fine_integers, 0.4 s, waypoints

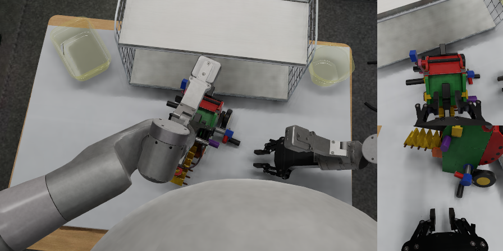R 364 -101 39, 1 83 -55, 100 1 4, 23. L 396 55 144, 50 -14 -86, -28 -96 0, 27. Camera 96 34 1021, 32 4 -95, 11 -99 0
36358,-10076,3933,-16082,-16614,-9004,2270,39648,5496,14448,29268,-4242,8139,2710

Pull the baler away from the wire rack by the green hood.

36367,-10078,3937,-16089,-16624,-8996,2364,40470,5210,13149,29347,-4096,7985,2636
